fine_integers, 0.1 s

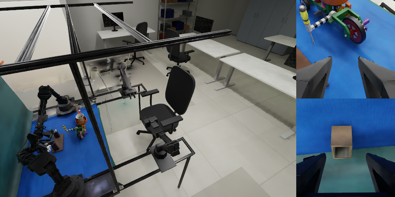R 241 -55 74, 49 -8 -87, 18 98 0, 49. L 54 136 231, -63 -63 -45, -71 70 0, 31. Camera -346 1033 1182, -32 -70 -63, -91 42 0
24064,-5514,7449,2373,26145,-562,4886,5444,13604,23145,7981,-19191,4913,3097

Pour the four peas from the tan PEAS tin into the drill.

24757,-6226,6528,2397,26111,-962,4978,5446,13611,23079,8003,-19161,4882,3210
